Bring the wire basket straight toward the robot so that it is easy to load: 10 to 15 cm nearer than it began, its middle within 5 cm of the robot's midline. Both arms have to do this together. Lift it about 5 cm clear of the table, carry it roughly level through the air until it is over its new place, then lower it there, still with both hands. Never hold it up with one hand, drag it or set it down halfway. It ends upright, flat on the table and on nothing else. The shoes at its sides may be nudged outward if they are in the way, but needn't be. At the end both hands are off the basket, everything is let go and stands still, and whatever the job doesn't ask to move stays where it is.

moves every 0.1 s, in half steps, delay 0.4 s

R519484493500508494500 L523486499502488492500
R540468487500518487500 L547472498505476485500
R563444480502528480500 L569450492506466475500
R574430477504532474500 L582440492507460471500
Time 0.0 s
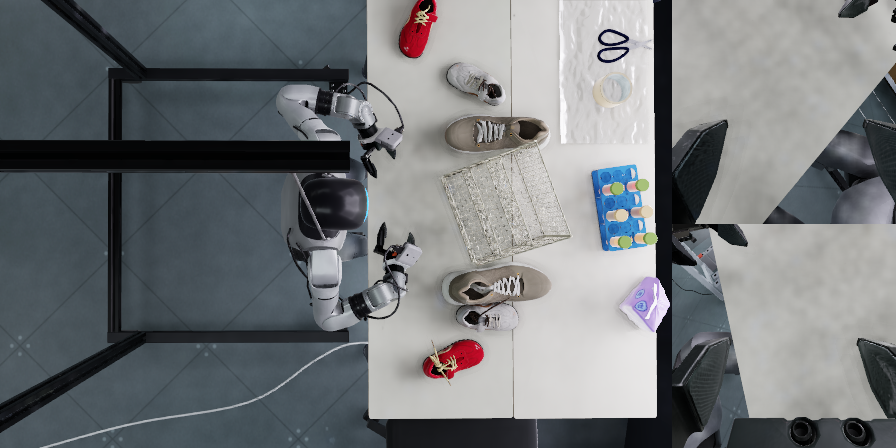C589 R548981257512548587584542466080e503958199 L540982295540552425440453435080e479950336

R577426473502534471500 L585436490507458469500
R578426472501534471500 L582436492509458469500
R576430469501534471500 L575440494511456470500e557538471
R577432467502534473500 L571442495511456472500e564534469
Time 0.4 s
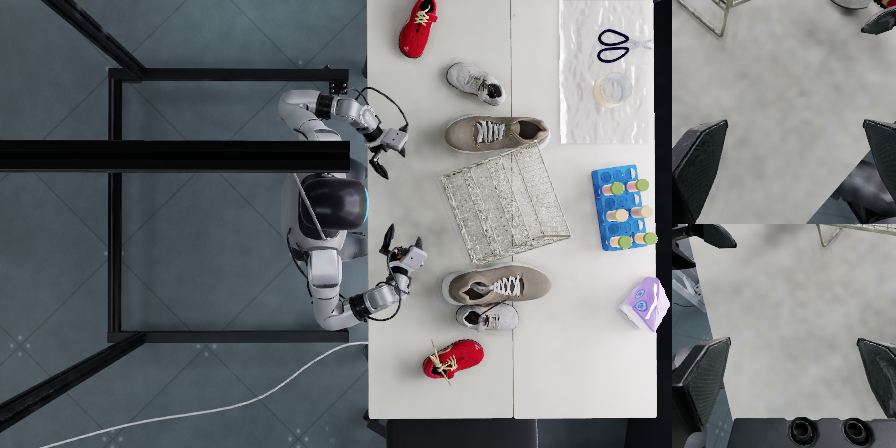C589 R555976254525547585583535456080e504958200 L549977295557549434446461425080e481954333

R579438468502536473500 L563444492510456474500
R581440468502536473500 L561440492510454474500
R584446465501538475500 L554448496513452477500
R589450462501540477500 L549450498517452478500
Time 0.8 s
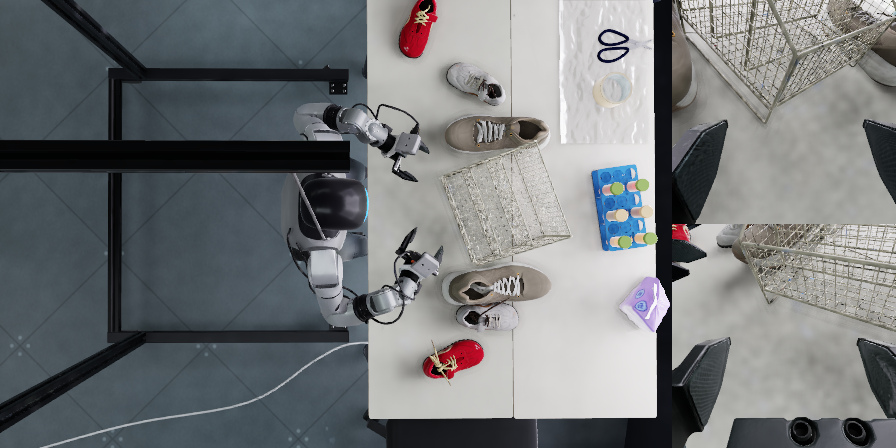C589 R569963250549539578577521440080e509959202 L565966295582538457464476410080e491963326

R591454461501540477500 L542452498519450479500e568504454
R593456462501540477500 L536454499521450479500e566496455
R593460464499540477500 L530456497520450481500
R594462466499540477500 L528456496519450481500
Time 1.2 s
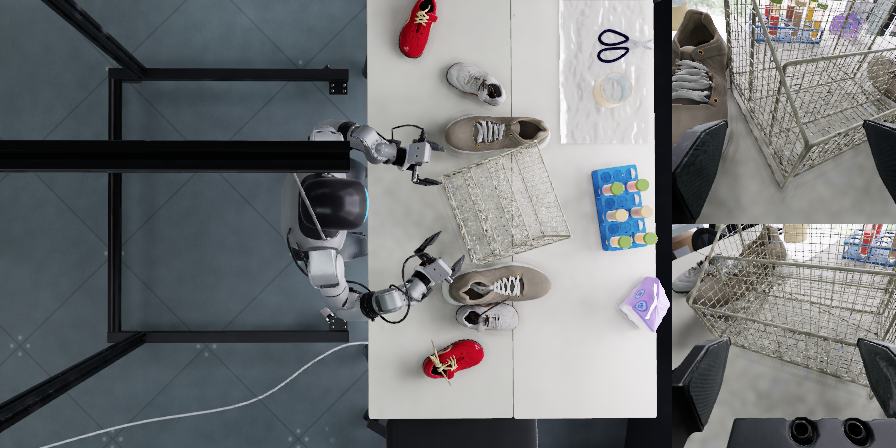C589 R582953245569529566566512426080e515960205 L577956294595526484488485402080e504968317

R578468472498534480500 L522462496517458484500
R562474475496528484500 L516470496515466486500
R533482487497516491500 L507480496509482490500
R514488494498506493500 L504486495504492493500
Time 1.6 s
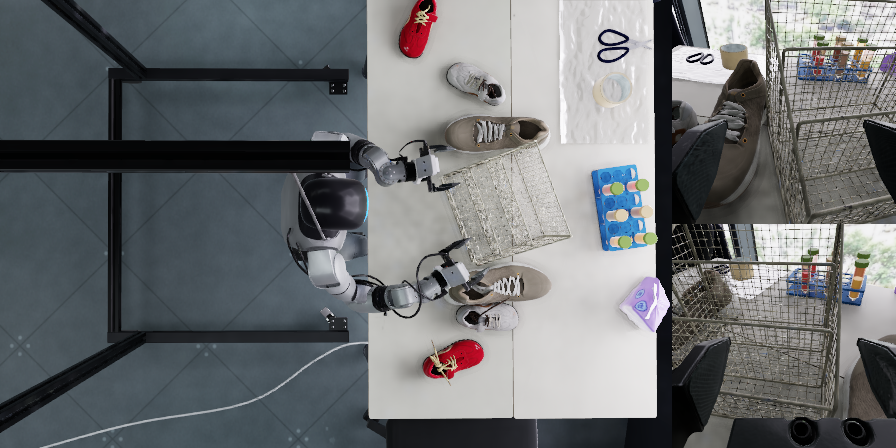C589 R598946239586517548548506412080e522959210 L584947294598514516517496401080e515968309

R504490501 L500488494
R503488503 L500488494
R501492502 L500486494
R501492502 L500486494
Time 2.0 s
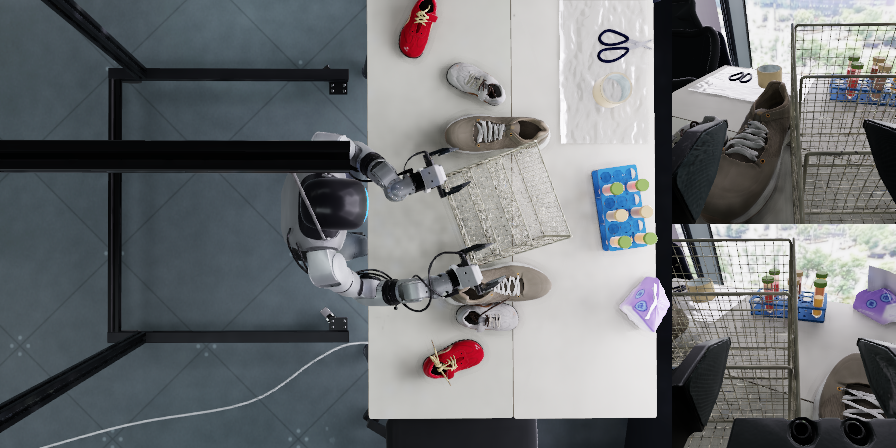C589 R608943236593512535535503406080e527958214 L586944294594507534534502406080e521967303

R501492502 L500490494
R501492502 L499494496
R502494501 L501496498
R500496500
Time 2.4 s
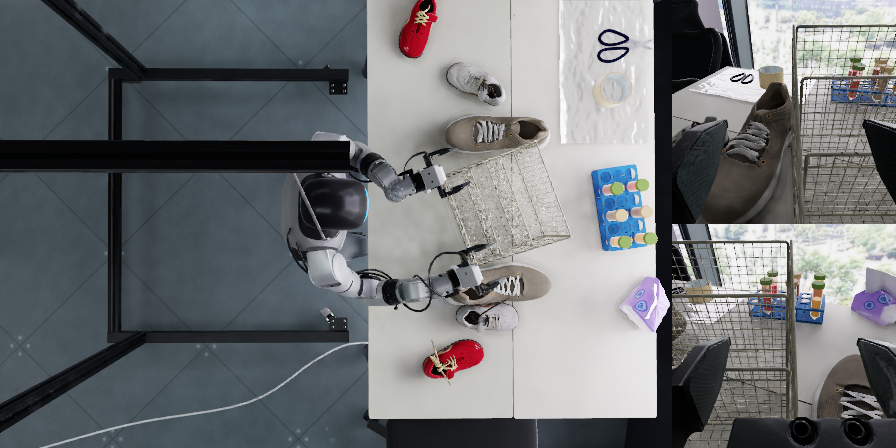C589 R608943235593511534534502406080e527958214 L586944294594506535535502406080e521966303

hold
hold
hold
R525512508499500504484 L527512508499500504484
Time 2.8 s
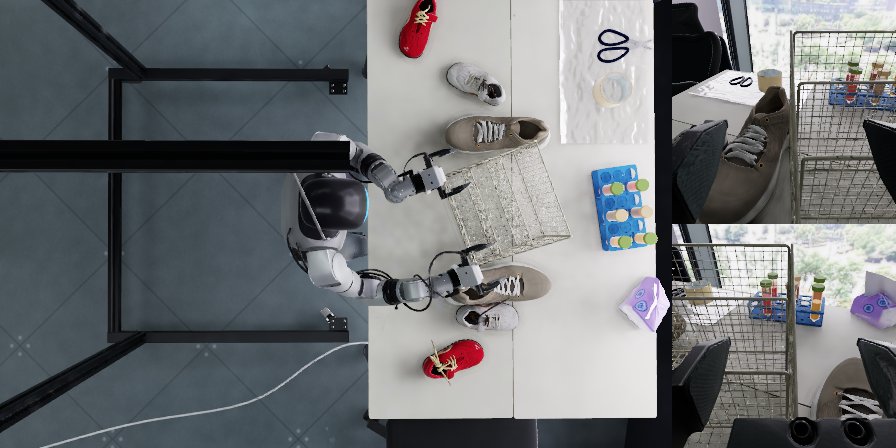C589 R608942236593510535535501406080e527958214 L586943293594505534534502406080e521966303

R548524515498502506484 L551524518498502508484
R555532517498502508491 L561530519497502510491
R559540518497502510478 L564536522496502511478
R565540520495502509479 L570536524495502511479
R553532518496500507488 L556530521495500509489
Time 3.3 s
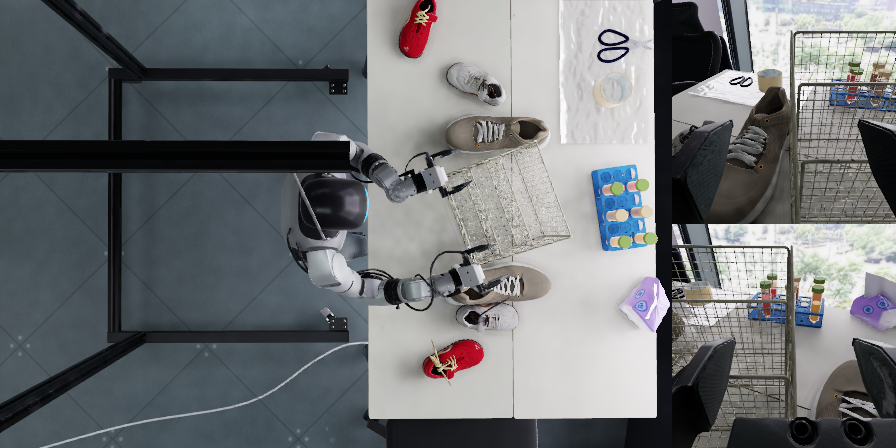C589 R611942236593510534534501406070e528957215 L589943294594505535535502406070e522966303

R540534514498500508478 L545526518496500507479
R534524512499500504479 L538520514497500503479
R524516511499500502464 L526512512498500501465
R511508505498500499474 L513504506498500499474
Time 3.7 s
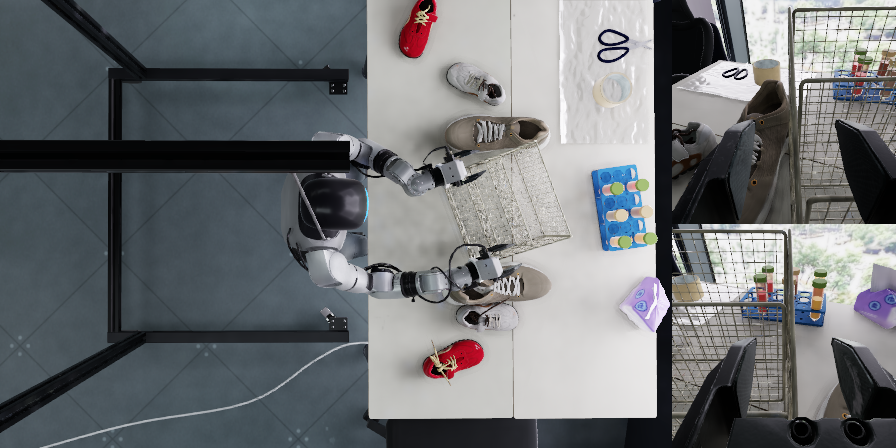C589 R621947239593515533533501406046e535952219 L600949298593511534534503406045e526964305

R501502504498498499488 L505496506501500498489
L503496503
L501496502
L501496502
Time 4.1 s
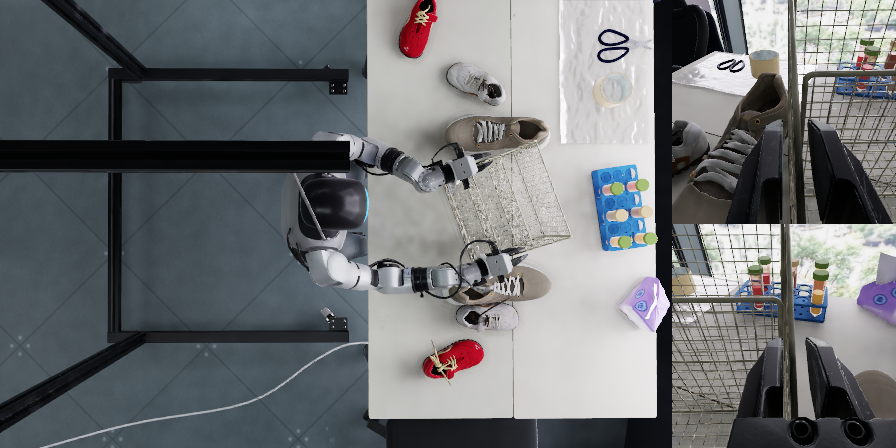C589 R626951241593517533533501406008e539949222 L605953299593515533533502406008e528962306

R501488502 L501482502
R501474502 L501470502
R499452502 L499450502
R500432500 L498434499
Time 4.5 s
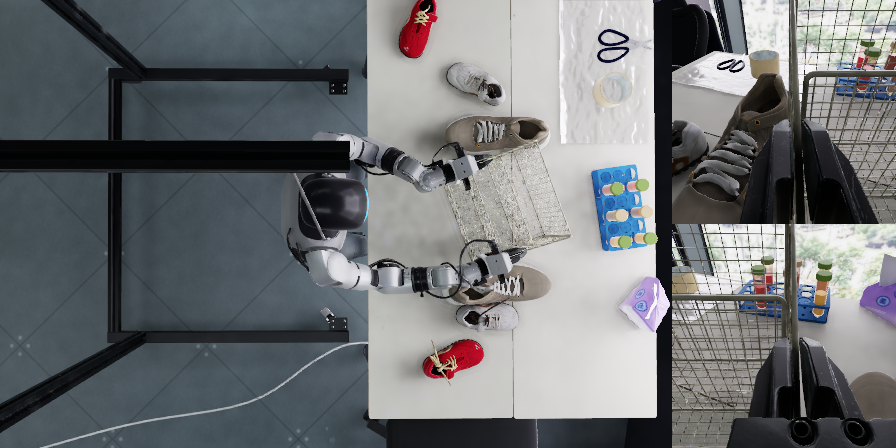C589 R626951241593517533534501406004e539949222 L605953300593514533534501406004e528962306

R500420500502500494497 L500424500497500495497
R502412501503498490497 L500424500496500493497
R501434502503498490497 L500448500496500493497
R502456501503498490497 L498468499496500493497
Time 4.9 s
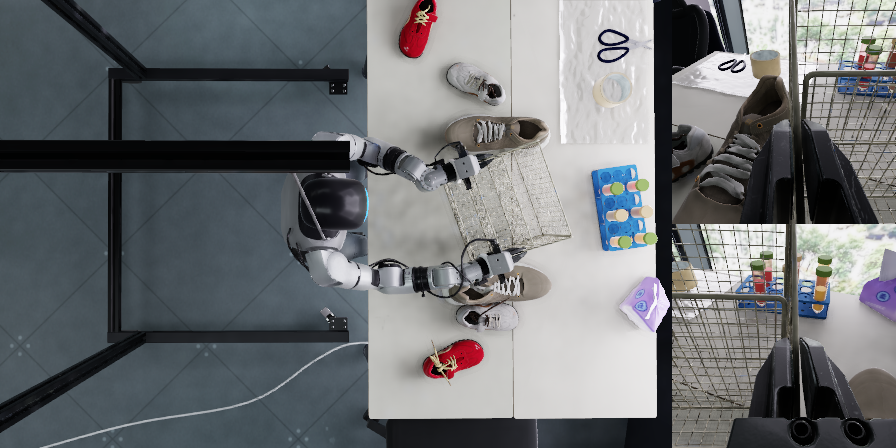C589 R626950241592522532533501405004e540947222 L606950300593517533533505406004e530961306

R502468501503500490497 L498480499496500493497
R502468501504498489497 L498480499496500493497
R502468501504498489497 L500480500496500493497
R502468501504498489497 L500480500496500493497
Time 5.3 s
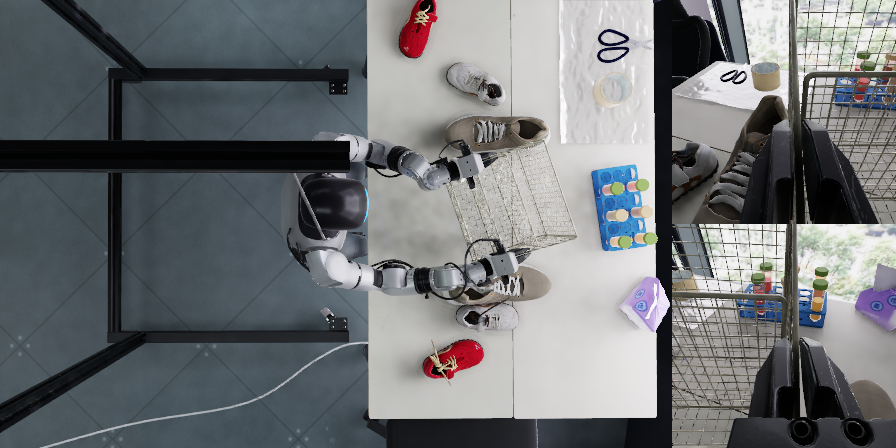C589 R626942241592523532532501405004e541944222 L606942300593517533533505406004e534957304

R502470499501500490497 L501482498495500494497
R502474499500500492497 L500486500
R502484499 L501492498
R500494500
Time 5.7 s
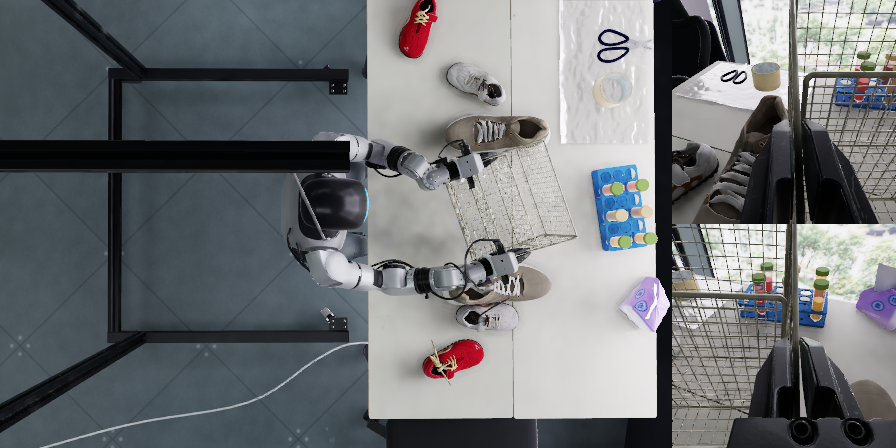C589 R626942241592522532533502406004e542944222 L606941300593516533533504406004e534957304

hold
hold
hold
hold
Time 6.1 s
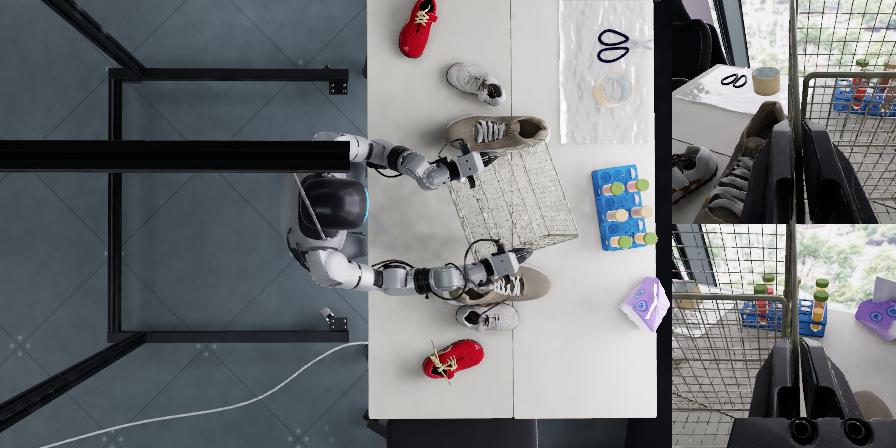C589 R627938242593518533533501406004e542943222 L606939300593515533533502406004e535957304

hold
R483502495500504500497 L492500500502504501497
R465502491500508500497 L482502497502508501497
R439502488500512500497 L466500496502512501497
R424502487499516502497 L458502495500516500497
R440498490499512502497 L466500496500512500497
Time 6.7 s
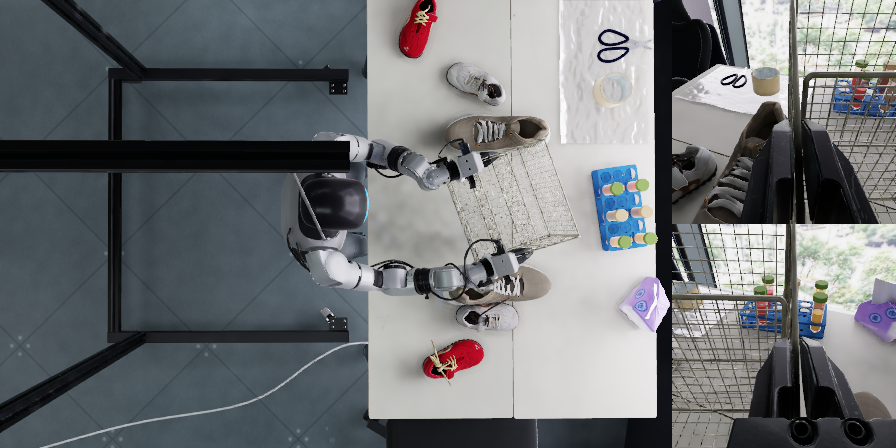C589 R626938241593518533533501406004e541944221 L606939300593515533533502406004e535957304

R438498491499512502497 L463498497501512498497
R431506492501512502497 L455502497502512501497
R431512492501512504497 L456506495501512502497
R429510493501510504497 L450506493501512502497
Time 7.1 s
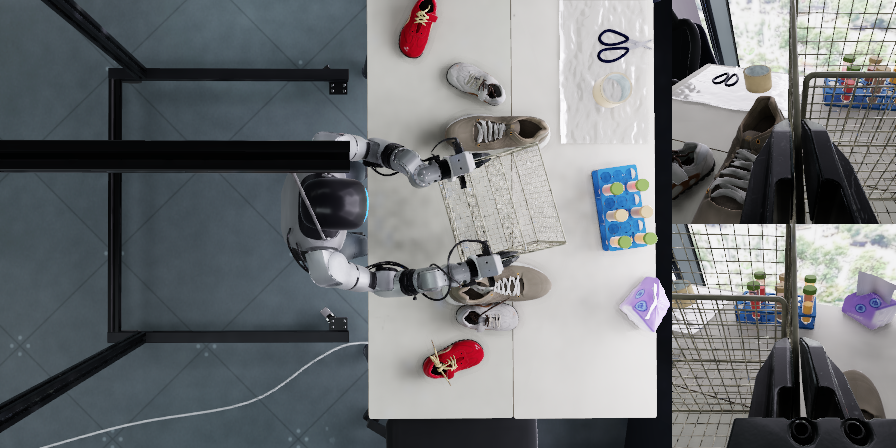C589 R617938239595517525526500403004e536951220 L601939299595515526526501403004e532959305

R423508493499510502497 L445504494502512501497
R439514496501506504497 L455508497501508502497
R449512497499506504497 L459508496501506502497
R450514499500504506497 L459510498501504502497e486508506
